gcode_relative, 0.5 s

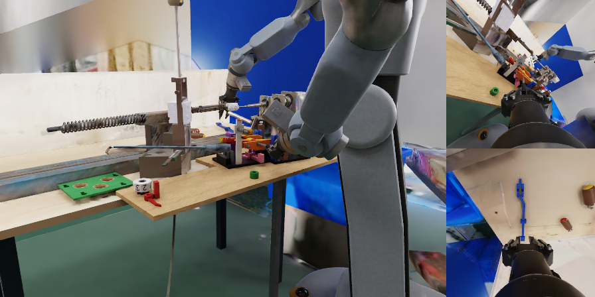R 637 -472 58, 44 -30 -85, 57 82 1, 29. L 219 57 79, 53 -77 -36, -40 -59 70, 15. Camera -71 926 307, 44 -86 -25, -89 -45 0

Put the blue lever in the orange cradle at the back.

T1 G91 G1 X0.5 Y-3.2 Z-6.4 A-0.2 B0.0 C-0.4 S28.8
T2 G91 G1 X0.0 Y0.0 Z0.0 A0.0 B0.0 C0.0 S0.0
